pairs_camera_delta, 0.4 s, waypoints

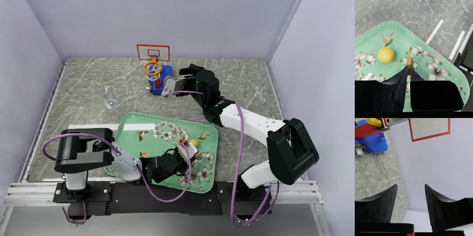R 47 -177 845, -45 -64 62, 20 -75 -63, 56. L 66 156 860, 78 -32 53, 57 70 -42, 6. Camera 878, 1 -53 -85

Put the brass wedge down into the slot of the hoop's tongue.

R: grip=+1 | L: position x=+3 y=-5 z=-8 rotation rx=+0.4 ry=+1.6 rz=-0.9 grip=-6
